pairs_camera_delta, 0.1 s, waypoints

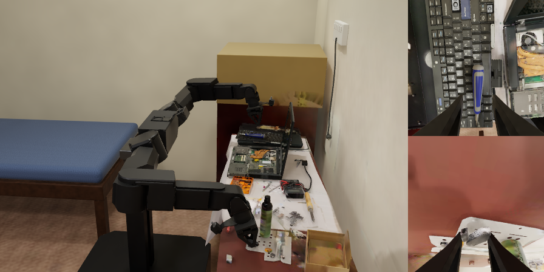R 152 337 1359, 33 87 36, -7 -35 93, 32. L 280 -73 2173, 28 92 29, -28 36 -89, 37. Base. Camera 807, 0 -94 -34

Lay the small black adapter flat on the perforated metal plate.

R: position x=-1 y=+7 z=+2 rotation rx=-0.4 ry=-0.1 rz=+0.6 grip=-32 | L: position x=+0 y=+0 z=-1 rotation rx=+0.1 ry=+0.1 rz=+0.1 grip=+1 | base forward=+0 left=+0 turn_left=+0.0
